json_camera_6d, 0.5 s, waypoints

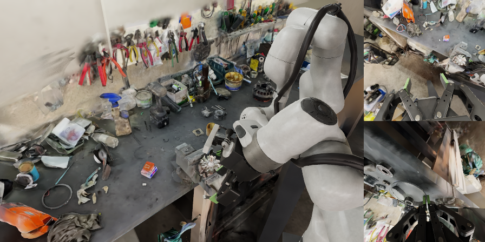R 181 155 1302, -46 30 84, -21 88 -43, 6. L 91 175 725, -47 57 68, 29 -62 73, 87. Camera 997, 1 -77 -64
{"right": {"position": [0.181, 0.155, 1.302], "rotation": [0.864, 0.369, 0.344, -0.207, 0.881, -0.425], "gripper": 0.006}, "left": {"position": [0.091, 0.175, 0.725], "rotation": [-0.835, -0.535, -0.129, 0.288, -0.625, 0.726], "gripper": 0.087}}

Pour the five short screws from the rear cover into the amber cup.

{"right": {"position": [0.180, 0.166, 1.312], "rotation": [0.864, 0.369, 0.343, -0.208, 0.881, -0.425], "gripper": 0.000}, "left": {"position": [0.091, 0.175, 0.725], "rotation": [-0.835, -0.535, -0.129, 0.288, -0.625, 0.726], "gripper": 0.088}}
